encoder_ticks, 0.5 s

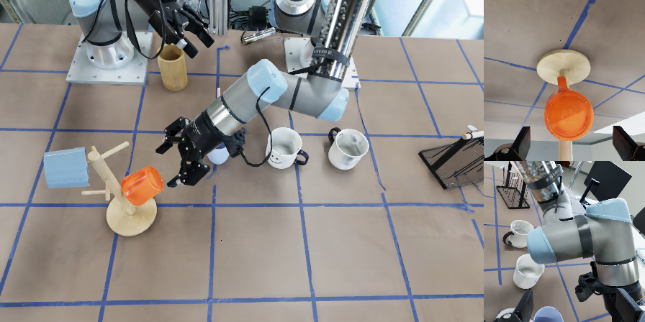R joints 98 -119 142 -165 -51 -56, 335 -21 339, 51 70 -50, 85 -32 42, 88. L joints -109 -113 -111 -8 54 -142, 535 -109 176, 29 -70 -65, 93 37 1, 87. Camera 872 21 804, -50 6 -87, 2 100 6
3158,693,3664,176,1467,1408,88,812,757,782,1956,2666,437,87

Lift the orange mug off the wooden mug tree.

3159,693,3662,177,1466,1408,87,774,662,837,2029,2685,396,83
